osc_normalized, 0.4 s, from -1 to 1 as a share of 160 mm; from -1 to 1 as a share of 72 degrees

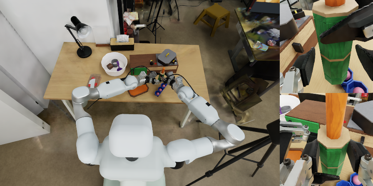R 634 -198 195, 82 44 -37, 47 -88 -1, 38. L 634 -202 150, 45 -81 -38, -88 -46 -7, 58. Camera -146 -24 1243, 50 -1 -87, 2 -100 2

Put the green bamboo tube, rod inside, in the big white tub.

[0.000, -0.001, -0.002, 0.000, 0.000, 0.000, 1.00, 0.000, -0.006, -0.001, 0.000, 0.003, -0.002, 1.00]
